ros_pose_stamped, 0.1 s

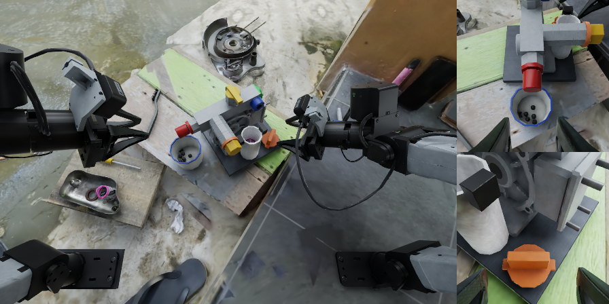R 305 -147 223, 34 76 -56, 92 -40 1, 65. L 243 163 357, 39 -67 -63, -86 -50 0, 34. Camera 54 0 692, 39 0 -92, 0 -100 0
right_pose: {position: {x: 0.3051, y: -0.1471, z: 0.2233}, orientation: {x: -0.737, y: -0.488, z: -0.394, w: 0.251}}
right_gripper: {position: 0.0653}
left_pose: {position: {x: 0.2428, y: 0.1633, z: 0.3572}, orientation: {x: 0.782, y: -0.449, z: 0.373, w: 0.216}}
left_gripper: {position: 0.0338}

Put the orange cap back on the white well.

right_pose: {position: {x: 0.3212, y: -0.1342, z: 0.2183}, orientation: {x: -0.738, y: -0.479, z: -0.414, w: 0.235}}
right_gripper: {position: 0.0656}
left_gripper: {position: 0.0339}
